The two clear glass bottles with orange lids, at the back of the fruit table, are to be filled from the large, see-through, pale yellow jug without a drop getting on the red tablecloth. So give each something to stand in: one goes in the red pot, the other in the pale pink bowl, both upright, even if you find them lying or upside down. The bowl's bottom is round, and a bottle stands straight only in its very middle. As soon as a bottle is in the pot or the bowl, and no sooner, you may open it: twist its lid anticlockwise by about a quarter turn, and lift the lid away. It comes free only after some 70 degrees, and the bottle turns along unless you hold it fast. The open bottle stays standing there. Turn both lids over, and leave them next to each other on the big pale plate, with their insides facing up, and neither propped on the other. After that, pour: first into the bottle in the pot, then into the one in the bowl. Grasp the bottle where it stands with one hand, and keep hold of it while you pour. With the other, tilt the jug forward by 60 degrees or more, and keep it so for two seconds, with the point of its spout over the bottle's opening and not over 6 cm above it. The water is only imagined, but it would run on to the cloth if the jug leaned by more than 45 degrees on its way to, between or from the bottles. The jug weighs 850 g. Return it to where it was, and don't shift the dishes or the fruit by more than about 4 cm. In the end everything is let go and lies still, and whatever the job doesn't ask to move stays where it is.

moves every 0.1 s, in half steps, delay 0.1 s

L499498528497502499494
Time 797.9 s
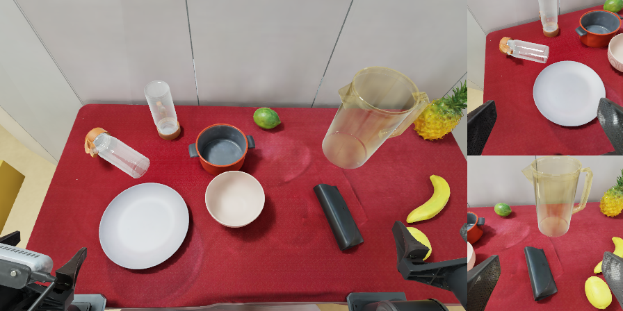C558 R582603283504545589600498497100 L432610277510559581597511480100

L499498556497506497494
L504500582497508499500
L508502593500508500500
L510504588501506502500
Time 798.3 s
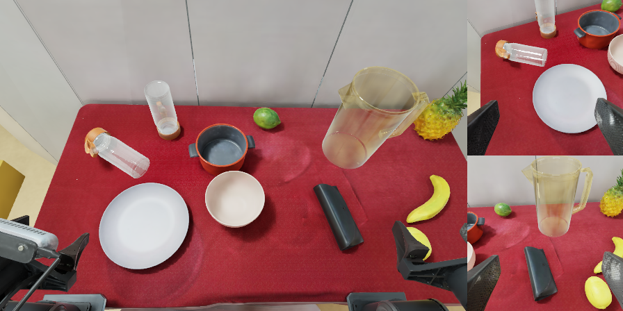C558 R582603283504545589600498497100 L432610285513561579596511476094

L517506588503506503500
L519510589505506507500
L523512587505506507500
L525514587509508507500
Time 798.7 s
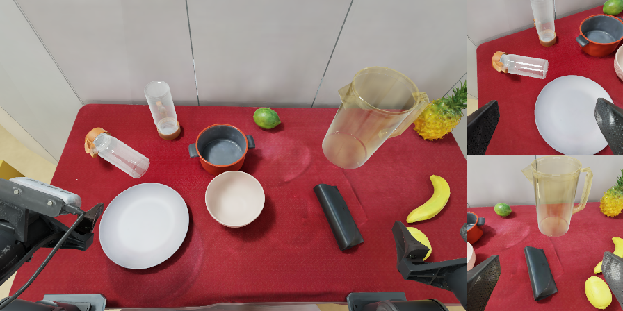C558 R582603283504545589600498497100 L435612299514561578595513472094

L529514587512508509500
L530514583512508509500
L536514583511512507500
L540516581512516504500
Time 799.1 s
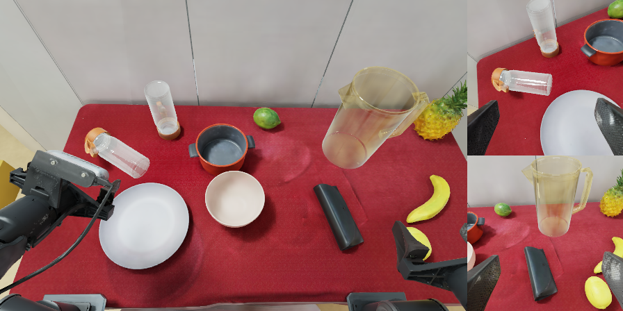C558 R582603283504545589600498497100 L438615312514559580593521469094

L543518578511518502500
L543518578511520500500
L543520578510520498500
L541516579510522498500
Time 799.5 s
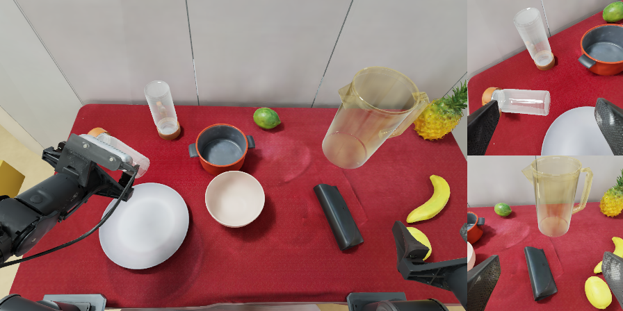C558 R582603283504545589600498497100 L444620324520557580589524461094

L540516581508524493500
L538518582506524487500
L536520576505524483500
L530522576502526482500
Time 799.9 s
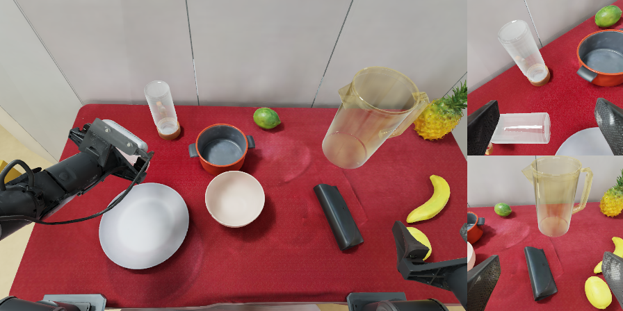C558 R582603283504545589600498497100 L449625337530554578584524451094

L522524579501526478500
L518522572501524478500
L509524571500524477500
L499526575499526475500
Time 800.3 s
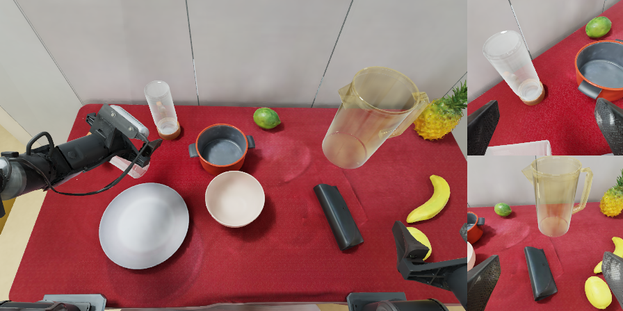C558 R582603283504545589600498497100 L452630349545551574579516441094

L496520559501522478500
L491522557501524478500
L484522555501524478500
L486518550501522480500
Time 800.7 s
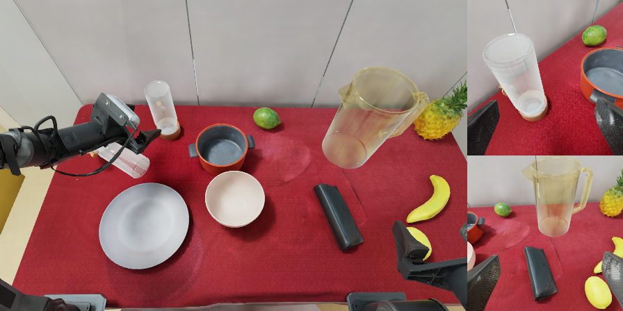C558 R582603283504545589600498497100 L450634360559545567572508432094

L483518540502518482500
L484516533501516485500
L487516528502516487500
L489514523500514489500
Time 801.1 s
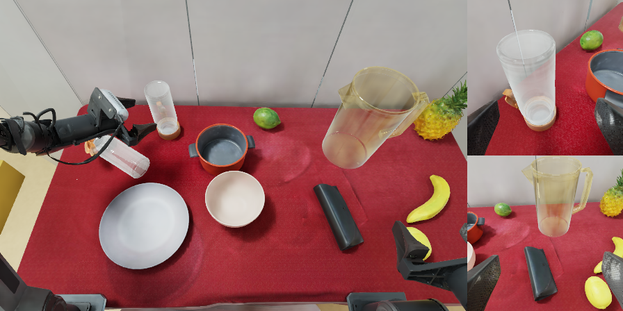C558 R582603283504545589600498497100 L446638367568539562566504425094

L492510518500512489500
L496506512499508492500
L497504510499506492500
L496504508500506494500
